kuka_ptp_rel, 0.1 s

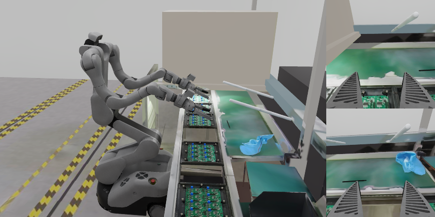R joints -68 1 0 -102 1 -53 -1, 516 -218 139, 91 1 -42, 0 -100 -3, 119. L joints 67 1 1 -101 0 53 1, 519 228 131, 90 0 -43, -1 -100 -2, 119. Base. Camera 414 -1968 809, -10 93 -34, 99 11 0

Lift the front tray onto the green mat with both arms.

R: PTP_REL {A1 -0.47, A2 0.72, A3 -0.66, A4 -0.58, A5 -0.17, A6 -0.92, A7 -0.73}
R: GRIP(73.1)
L: PTP_REL {A1 0.26, A2 -0.37, A3 0.33, A4 -0.29, A5 0.04, A6 0.49, A7 0.35}
L: GRIP(72.8)
